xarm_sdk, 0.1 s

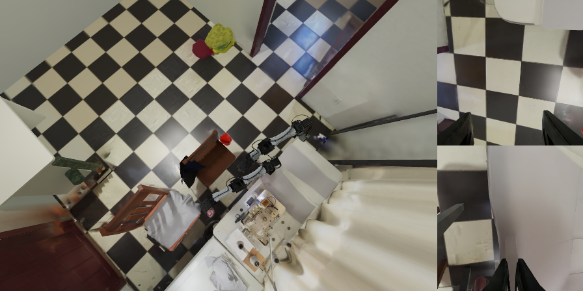R 163 281 86, 19 22 -96, 98 -1 19, 8. L 102 602 236, 8 30 -95, 7 -95 -30, 53. Camera 7 -146 1779, -16 16 -97, 71 70 0
right.set_servo_cartesian([163.2, 281.0, 86.3, 168.9, -12.3, 92.0])
right.set_gripper_position(73)
left.set_servo_cartesian([102.4, 602.3, 236.1, -162.6, -5.5, 2.2])
left.set_gripper_position(455)

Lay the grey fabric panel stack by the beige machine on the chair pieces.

right.set_servo_cartesian([166.4, 285.0, 108.3, 167.4, -14.4, 92.8])
right.set_gripper_position(0)
left.set_servo_cartesian([102.2, 602.3, 236.1, -162.6, -5.5, 2.2])
